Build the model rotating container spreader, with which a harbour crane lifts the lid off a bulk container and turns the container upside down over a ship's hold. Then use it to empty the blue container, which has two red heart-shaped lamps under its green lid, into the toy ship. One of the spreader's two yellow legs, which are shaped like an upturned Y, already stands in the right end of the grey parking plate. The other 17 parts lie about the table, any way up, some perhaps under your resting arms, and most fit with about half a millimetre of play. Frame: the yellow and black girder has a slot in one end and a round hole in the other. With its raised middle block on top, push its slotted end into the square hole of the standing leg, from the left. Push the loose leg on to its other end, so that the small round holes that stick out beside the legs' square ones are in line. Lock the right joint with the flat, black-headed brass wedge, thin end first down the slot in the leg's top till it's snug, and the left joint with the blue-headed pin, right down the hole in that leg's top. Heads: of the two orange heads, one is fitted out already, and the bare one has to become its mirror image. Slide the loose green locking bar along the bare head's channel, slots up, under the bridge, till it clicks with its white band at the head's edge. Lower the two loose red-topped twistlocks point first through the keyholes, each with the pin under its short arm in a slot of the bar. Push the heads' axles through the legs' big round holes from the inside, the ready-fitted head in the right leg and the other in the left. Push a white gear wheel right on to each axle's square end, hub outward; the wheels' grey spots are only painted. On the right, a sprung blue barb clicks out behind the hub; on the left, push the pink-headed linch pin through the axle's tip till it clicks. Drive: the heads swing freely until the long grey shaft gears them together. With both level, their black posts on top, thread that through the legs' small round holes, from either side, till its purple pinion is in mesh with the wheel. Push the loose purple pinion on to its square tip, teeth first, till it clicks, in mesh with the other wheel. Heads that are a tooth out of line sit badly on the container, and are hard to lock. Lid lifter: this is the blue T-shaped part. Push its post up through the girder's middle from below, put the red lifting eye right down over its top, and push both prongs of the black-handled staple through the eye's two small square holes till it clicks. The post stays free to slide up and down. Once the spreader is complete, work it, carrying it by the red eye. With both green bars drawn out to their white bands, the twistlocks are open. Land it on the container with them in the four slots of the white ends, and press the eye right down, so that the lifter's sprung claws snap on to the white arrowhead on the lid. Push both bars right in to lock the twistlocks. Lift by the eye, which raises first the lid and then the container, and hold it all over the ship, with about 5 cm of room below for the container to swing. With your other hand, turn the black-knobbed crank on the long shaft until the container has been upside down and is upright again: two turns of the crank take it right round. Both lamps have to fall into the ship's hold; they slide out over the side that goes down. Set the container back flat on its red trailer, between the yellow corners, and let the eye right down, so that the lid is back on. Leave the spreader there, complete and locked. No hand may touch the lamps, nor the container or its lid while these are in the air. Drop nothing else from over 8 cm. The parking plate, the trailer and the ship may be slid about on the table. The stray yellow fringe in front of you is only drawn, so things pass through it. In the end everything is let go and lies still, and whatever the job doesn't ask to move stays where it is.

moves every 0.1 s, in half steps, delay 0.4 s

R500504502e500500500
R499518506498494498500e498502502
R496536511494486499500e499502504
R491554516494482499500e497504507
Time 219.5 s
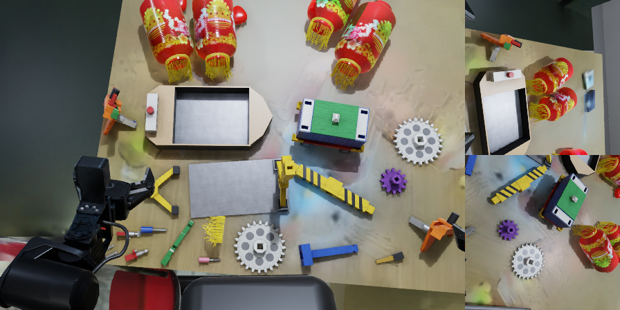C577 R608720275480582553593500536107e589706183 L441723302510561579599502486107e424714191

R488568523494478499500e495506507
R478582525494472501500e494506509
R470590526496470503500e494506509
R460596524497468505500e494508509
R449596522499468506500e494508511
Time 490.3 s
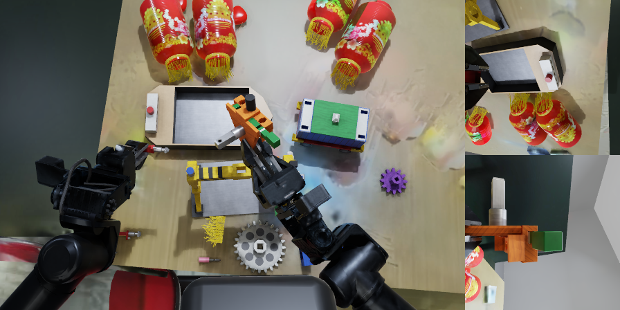C577 R501711309445492583582516555010e591710202 L450729312528574561510434575014e393700205

L546426550532524506490
L547426544530524508490e509500547
L548428540530524508490e511500549
L550428535530524506490
L549430531530524508490
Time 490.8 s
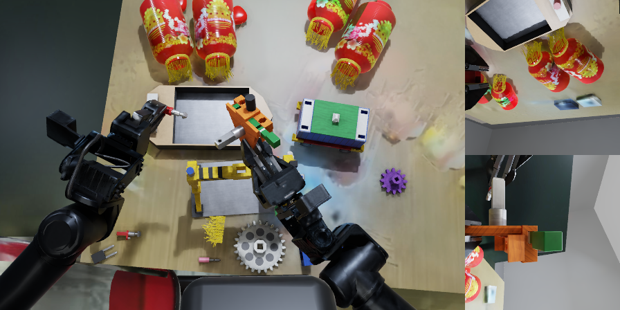C577 R501711309445492583582516555010e591710202 L461710327538556573527417550014e393700218

L550434525531526510490
L547436521529526511490
L546442516527524511490
L545444514527526511490
L546450507527526513490
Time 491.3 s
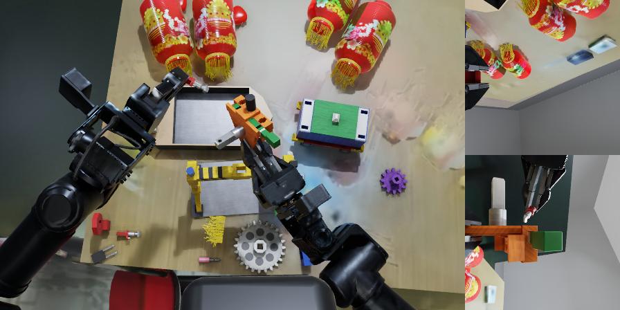C577 R501711309445492583582516555010e591710202 L472694334550542576540411523014e394698229

L542452508527526515490e509482545
L541460502525528515490
L539462501523526514490
L536468497521526516490
L534474495522526518490
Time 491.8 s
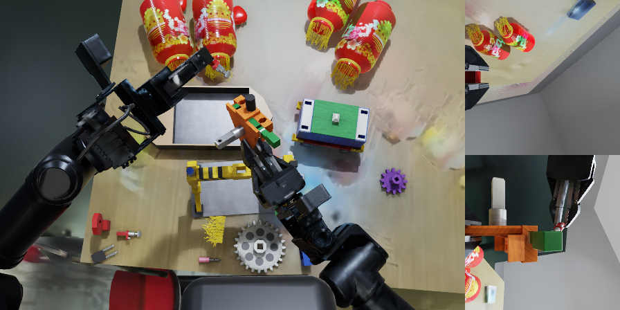C577 R501711309445492583582516555010e591710202 L485680338565529571552415487014e394693241

L527482495522526518490
L525490493520526521490
L517502493519526523490
L513508493519526523490
L505522495517522523490
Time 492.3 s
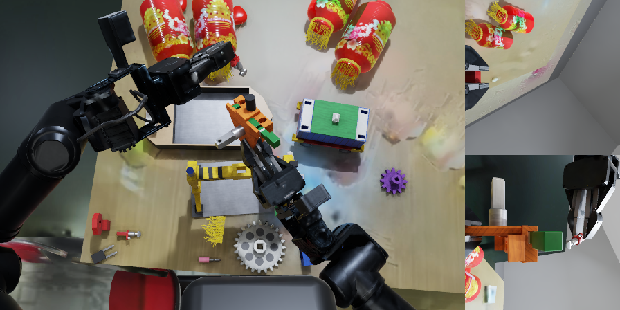C577 R501711309445492583582516555010e591710202 L494673336576526559556429458014e395686251

L503530495514520522490
L501536494509516517490
L501534496504510511490
L501528496502506508490
L501522494
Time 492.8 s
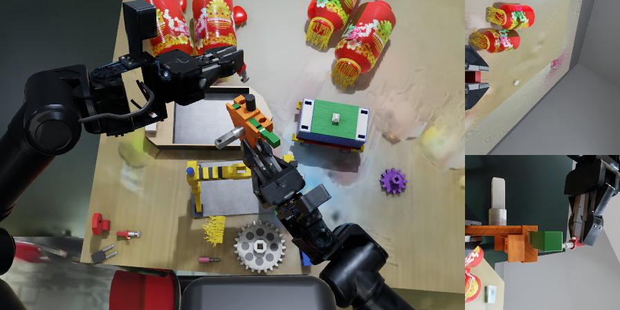C577 R501711309445492583582516555010e591710202 L497676334582533546557449435014e395680257

L501520494
L503520493500502502490
L503516493
L503512493e505512495
L503512493e505514493
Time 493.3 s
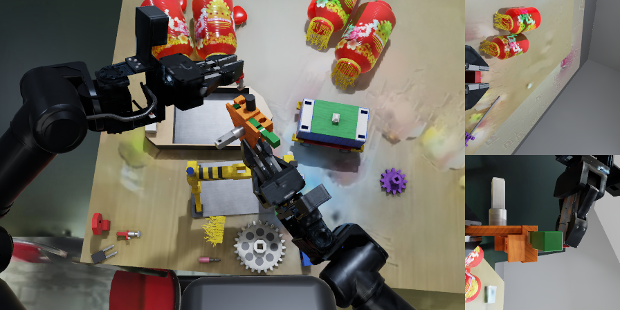C577 R501711309445492583582516555010e591710202 L497682334582538542556456430014e395679258

L504510491
L505510493
L503506495
L502504498
L502502498
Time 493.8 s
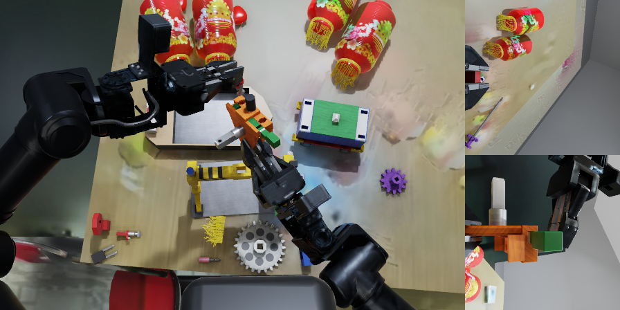C577 R501711309445492583582516555010e591710202 L497686333582538542556457429014e395681256

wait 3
L501506496
L498512492502498500490
L498512492
L501510494
L500506498
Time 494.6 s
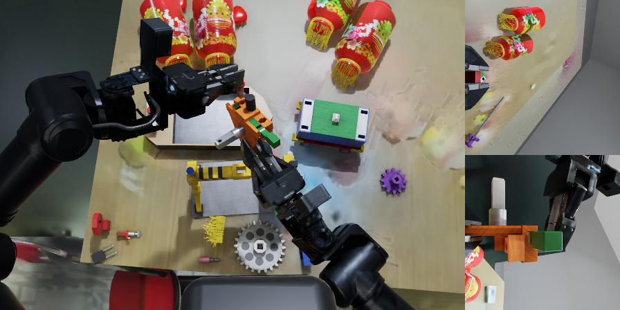C577 R501711309445492583582516555010e591710202 L498687332582538542556457429014e395682255

L500508498
L501508496
L503510493
L503512493
L501508496
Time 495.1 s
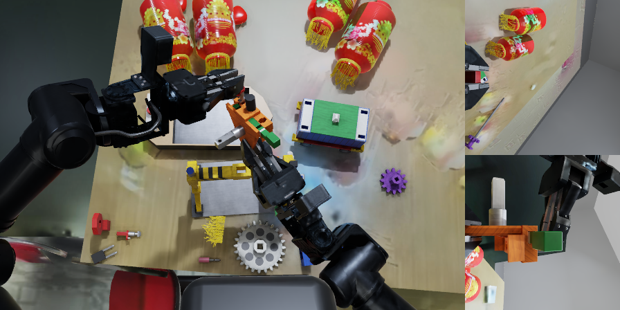C577 R501711309445492583582516555010e591710202 L498689330582538543557457429014e394683254

L500504498
hold
hold
L502502500500502498490
L502504500497504496490
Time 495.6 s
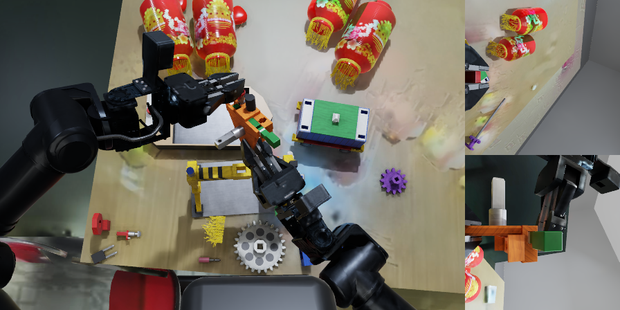C577 R501711309445492583582516555010e591710202 L498691329582538543557457429014e394684253

L502510498
L501514494
L502514491
L502514491
L501510496
L501510496
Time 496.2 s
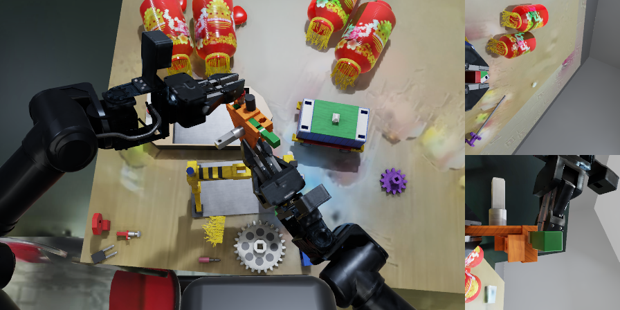C577 R501711309445492583582516555010e591710202 L498692329583537541555456429014e394684252

L503510495
L501508496
L501508496
L501510496
L501508496
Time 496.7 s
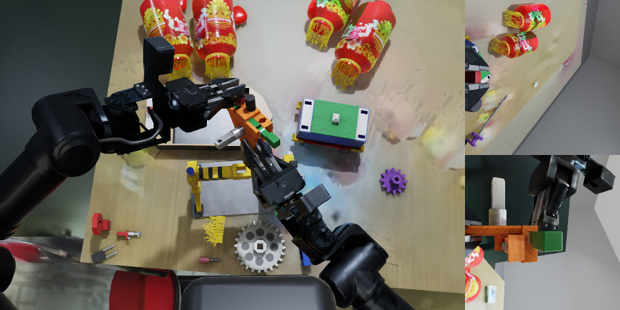C577 R501711309445492583582516555010e591710202 L498694328583537541555456429014e394685251

L502506498
hold
hold
L502502498500500500514
L502502498500500500511
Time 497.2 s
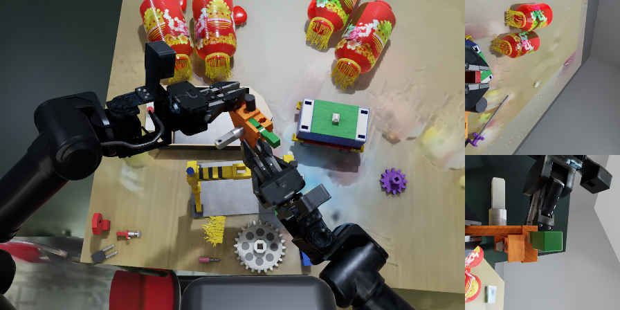C577 R501711309445492583582516555010e591710202 L499696327583537541555456429014e394685250

L500502498500500500509
hold
hold
hold
hold
L491494498
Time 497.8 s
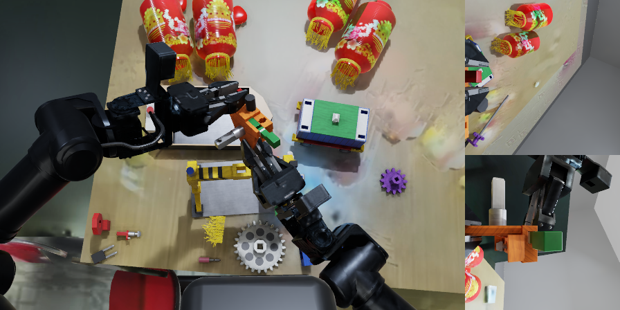C577 R501711309445492583582516555010e591710202 L499696327583537541555456429023e393686250

L482488493
L467482486
L457480480
L455488480496498501500
L457494478494494501500
L459510477490486500500
L461522475485480499500
L462538471478476500500
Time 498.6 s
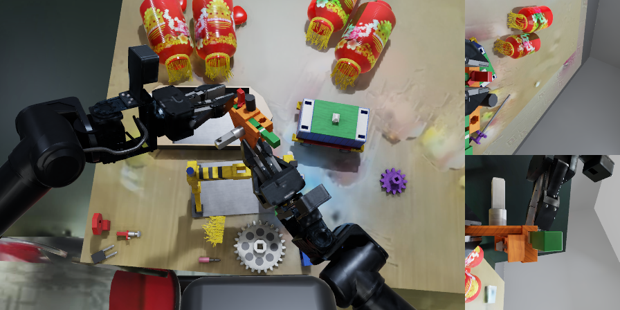C577 R501711309445492583582516555010e591710202 L493693324583537541554456429023e389683246

L464546470476474501500
L466548470476474501500e482500450
L465548468476474501500
L465546468475472499500
L465548468476472501500
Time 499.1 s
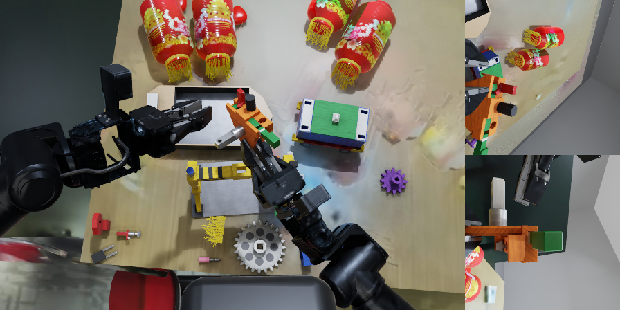C577 R501711309445492583582516555010e591710202 L483696319577541548563448442023e381679236

L465550466474472501500
L465548466473472499500
L465548466475474499500
L465548466476474501500
L465548466474472501500e496496470
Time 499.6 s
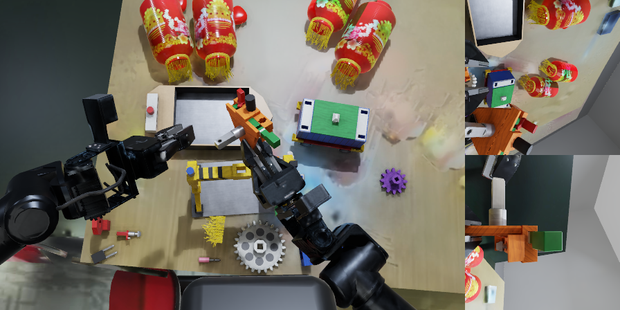C577 R501711309445492583582516555010e591710202 L473708311563554557575439475023e376676224

L467548468474472501500e499502472
L469546467475472499500
L469546467475472499500
L467548466475474499500
L465546468475474499500
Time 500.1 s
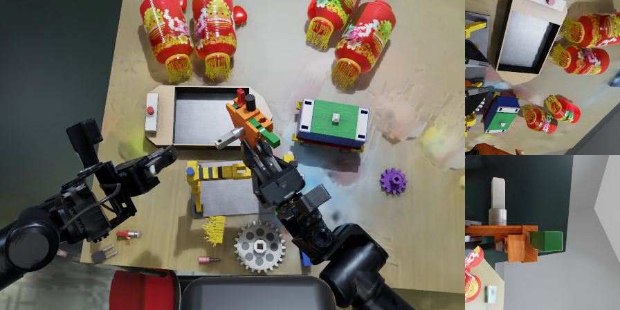C577 R501711309445492583582516555010e591710202 L463720304548566558577437509023e373673217

L465546466474472501500
L467544468476472501500
L469544467475472499500
L467546468475472499500e511524473
L468544470475472499500e515528473
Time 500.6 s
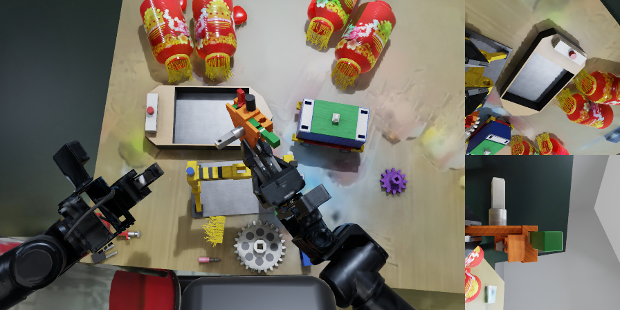C577 R501711309445492583582516555010e591710202 L454731297534578552570442541023e373673211

L468544470475470499500
L466544470475470499500
L468544470475472499500
L468546470476472501500
L468544470475472499500
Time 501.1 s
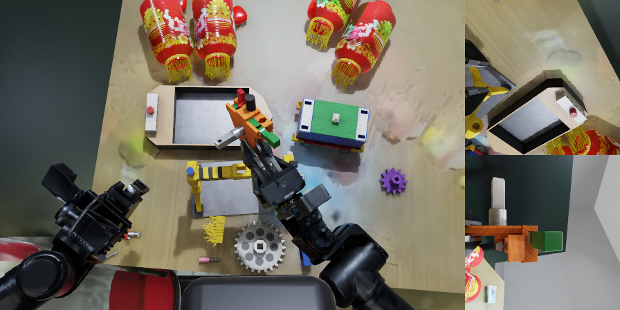C577 R501711309445492583582516555010e591710202 L446742289522588541556454569023e375677206

L469546467475472499500
L466544470478470500500
L470544469475470499500
L472542471477474498500
L481526485485484499500
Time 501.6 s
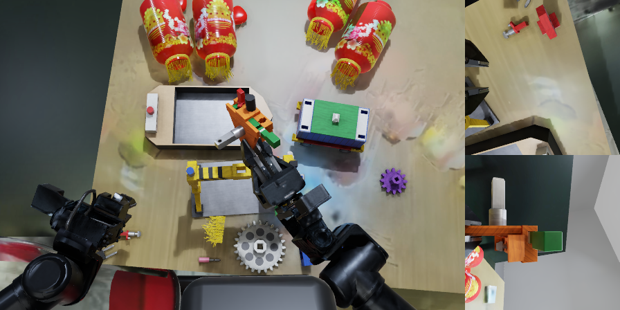C577 R501711309445492583582516555010e591710202 L438752282514595527538470587023e378682202

L485520487490486500500
L485520487490486500500
L487522486487486498500
L489518488490490500500
L491512494494492499500
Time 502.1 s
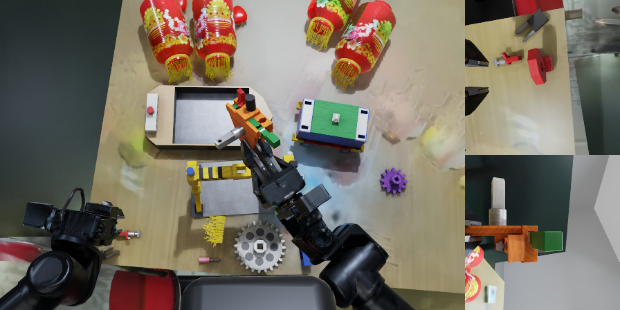C577 R501711309445492583582516555010e591710202 L430762275510599511517487598023e381686200

L493510493494492499500
L493508495494492499500e496496509
L495508497496494499500e492494512
L493508497496496501500
L495508495496496501500
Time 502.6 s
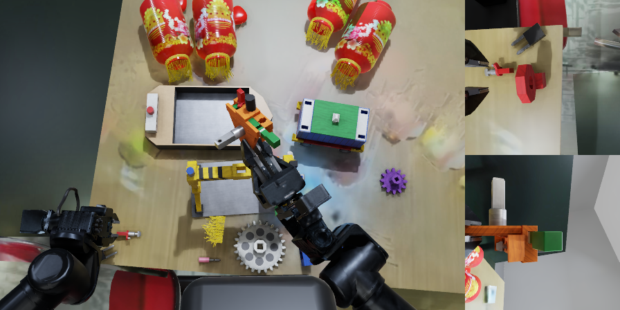C577 R501711309445492583582516555010e591710202 L426766272509600504507496600023e383688199

L497506496
L500504498
hold
hold
hold
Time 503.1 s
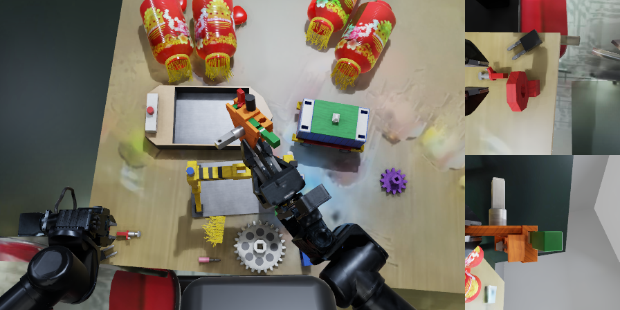C577 R501711309445492583582516555010e591710202 L425768271508600501502499600023e382688201

L504518499
L504536499
L506544499
L504542501498498500500
L504538501
L505534503
L504534501
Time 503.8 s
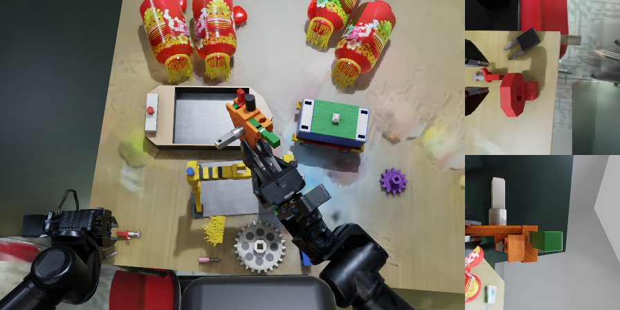C577 R501711309445492583582516555010e591710202 L425773271509600500502499600023e384690201

L504534501
L502524502
L502514502
L500508502
L502508502
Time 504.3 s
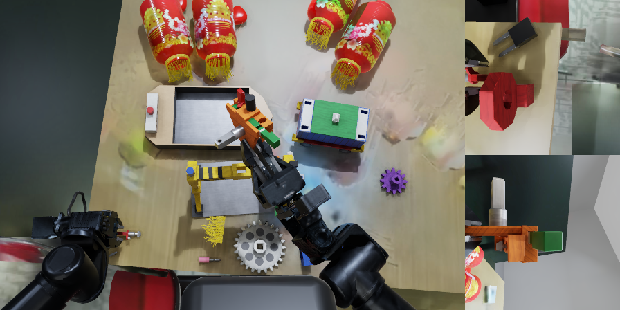C577 R501711309445492583582516555010e591710202 L426783270508600500501500600023e387694201

L502506502500502500476
L502502502500502500476
L500500502502500500486
L500500502500500500492
L500500500500500500492
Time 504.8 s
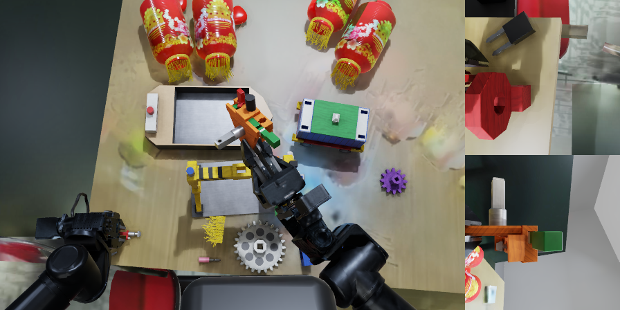C577 R501711309445492583582516555010e591710202 L426786270508600499501501600023e389696201

L500500500500500500492
L500490500
L500480500
L498464502
L498454500
L498448502
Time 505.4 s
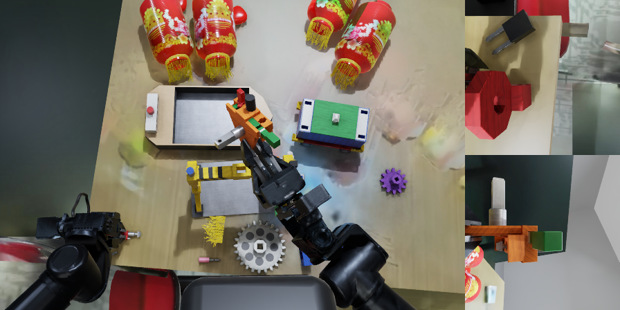C577 R501711309445492583582516555010e591710202 L426786271509600500501500600008e388695202

L500448500
L500468500
L500490500
hold
hold
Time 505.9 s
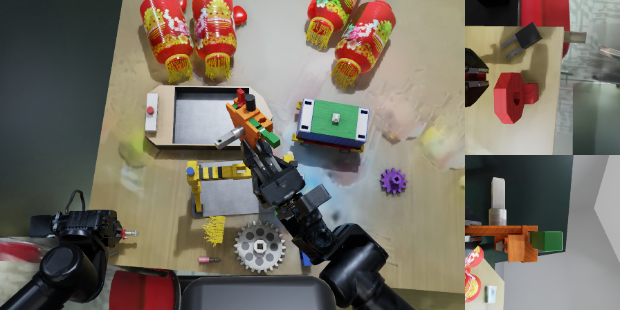C577 R501711309445492583582516555010e591710202 L426776271509600500501500600009e386692201

hold
R500502502501506496491
R503502504502510489491
R501502506503516483491
R503502507504522477491
R500500508506524476491
R500496508506524476491
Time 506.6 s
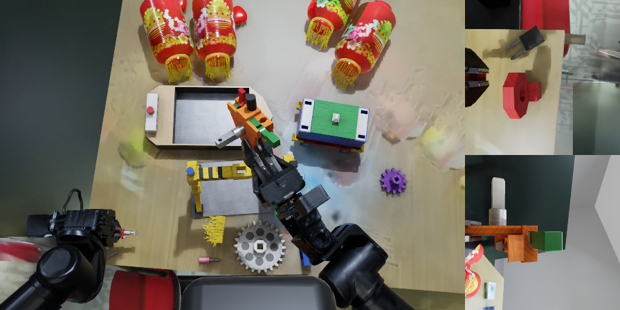C577 R502711309447493585584513553010e591710202 L427774271509600500501500600009e385691201

R499498506506524476491
R499496506506522476491
R500500508506522476491
R500498508506520478491
R497498505504514487491
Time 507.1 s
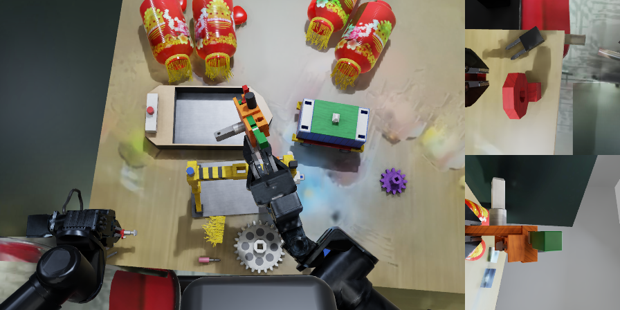C577 R503713312465499594593492535010e587712202 L427774271509600500501500600009e385691201

R499500504502514487491
R501502506503516485491
R499500506503514485491
R499500504502508489491
R501498504502510489491
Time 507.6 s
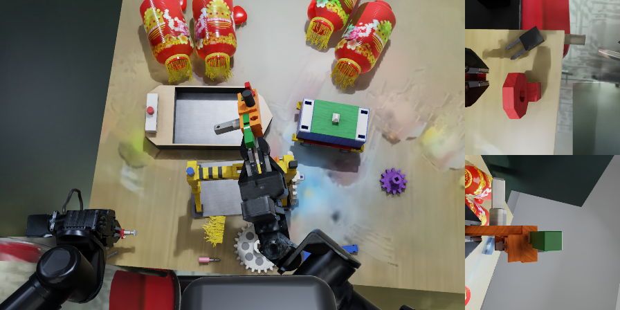C577 R504713313482500598595473517010e580715204 L426774271509600500501500600009e385691201

R503500506503514485491
R499500506503514485491
R499500504502510491491
R499500504502510489491e488502523
R501502506503514485491e487504529
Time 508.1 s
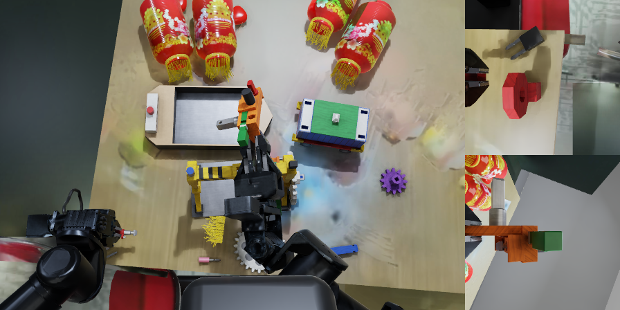C577 R505713314493499600592461506010e575716206 L426774271509600500501500600009e385691201

R499498506505512485491
R499496506505514485491
R501500506503516485491
R497500505502508491491
Re500500512
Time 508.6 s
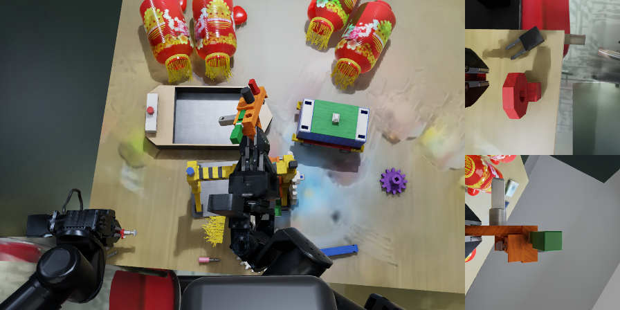C577 R506714315504497600587451495010e570717210 L426774271509600500501500600009e385691201

hold
hold
L507484515504504499492
L516466530508508498492
L533442555518514497492
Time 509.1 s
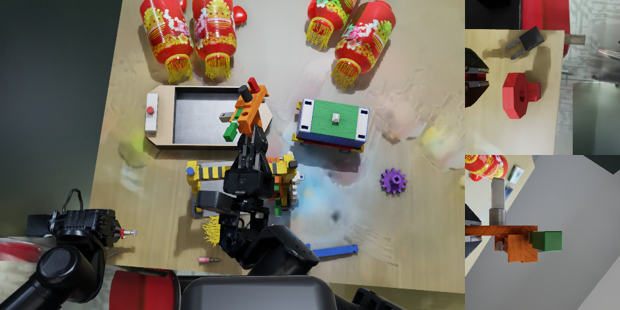C577 R505714316511494599582445488010e566718213 L426774271509600500501500600009e385691201

L545428573524520495492
L552422578526524495492
L552422580526524495492
L552420578526524495492
L554420577526524495492e499498549
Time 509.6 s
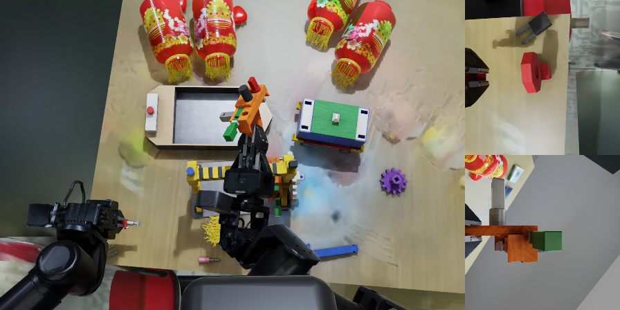C577 R506714316511494599582444487010e566718213 L431766278510599506508493599009e384691204

L557418574528524497492e500498553
L557416573528526499492
L558414568528526499492
L558412566530526498492
L560412560531528500492
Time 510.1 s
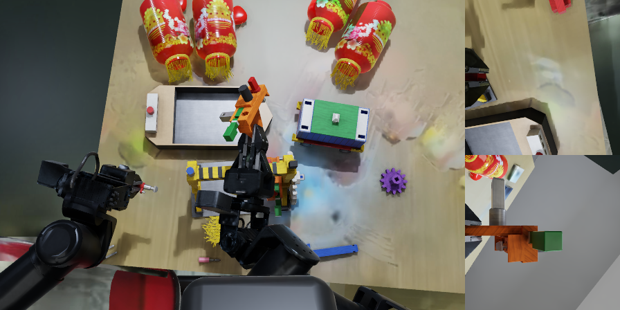C577 R506714316511494599582444487010e566718213 L443747296517595524527472592009e384691214

L560412558531528500492
L561412551529528503492
L559412550531526504492
L557416542531526504492e510486553
L556418538529526504492e508482551
